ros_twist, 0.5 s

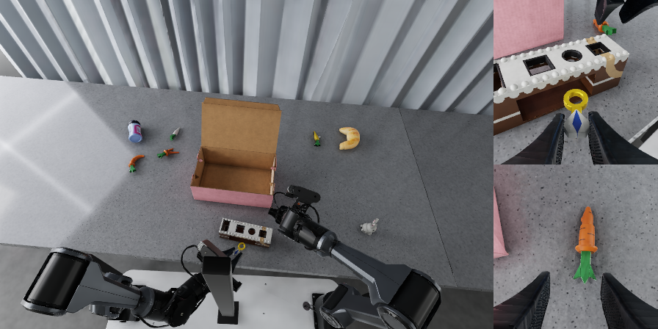R 239 -183 51, 47 -13 -88, -33 -94 -4, 40. L 120 -12 45, 71 -56 -43, -61 -79 5, 20. Camera -100 -31 834, 56 -1 -83, 3 -100 3

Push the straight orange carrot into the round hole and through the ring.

right_twist: {linear: {x: 0.000, y: 0.000, z: -0.001}, angular: {x: 0.00, y: 0.00, z: -0.01}}
right_gripper: {position: 0.040}
left_twist: {linear: {x: -0.002, y: 0.000, z: 0.000}, angular: {x: 0.01, y: 0.01, z: 0.00}}
left_gripper: {position: 0.000}
